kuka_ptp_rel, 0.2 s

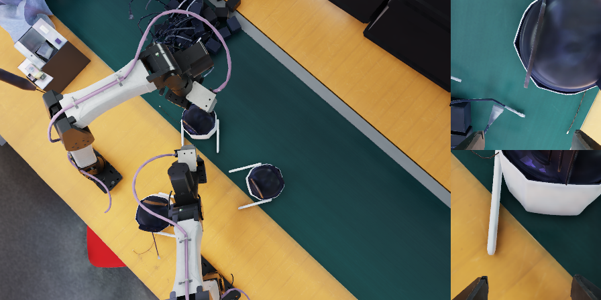R joints 55 93 46 -1 4 5, 244 45 95, 45 51 -73, 75 -67 0, 46. L joints -16 114 111 -80 0 58, 388 164 190, 11 -4 -99, -96 -27 -10, 47. Camera 277 -105 983, 7 10 -99, 68 -73 -2

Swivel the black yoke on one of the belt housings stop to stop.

R: PTP_REL {A1 2.61, A2 5.25, A3 0.26, A4 5.12, A5 1.05, A6 0.97}
R: GRIP(45.5)
L: PTP_REL {A1 -1.30, A2 2.75, A3 2.15, A4 0.28, A5 -0.25, A6 2.33}
L: GRIP(46.4)
